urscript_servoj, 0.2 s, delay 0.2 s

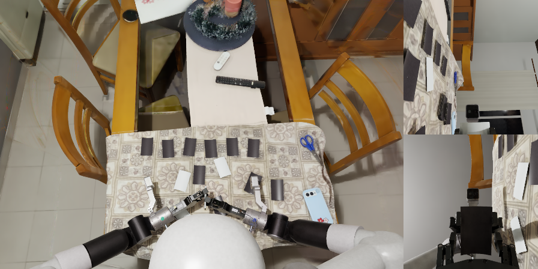R joints 48 60 -110 -105 132 -1 44, 282 -24 115, 34 94 0, 0 0 -100, 61. L joints -12 51 67 -104 -120 3 -29, 312 -5 113, 50 -87 0, 0 0 100, 48. Camera 75 1 1243, 38 0 -92, 0 -100 0
servoj([0.8414, 1.0553, -1.9202, -1.8329, 2.3066, -0.0135, 0.7631]) # right
rq_move(32) # right
servoj([-0.2048, 0.8839, 1.1671, -1.8167, -2.0927, 0.0487, -0.5019]) # left
rq_move(79) # left

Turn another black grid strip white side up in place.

servoj([0.9317, 1.1978, -1.9310, -1.9639, 2.2233, 0.0257, 0.5580]) # right
rq_move(20) # right
servoj([-0.2441, 1.0010, 1.1644, -1.9334, -2.0198, 0.0395, -0.3405]) # left
rq_move(98) # left
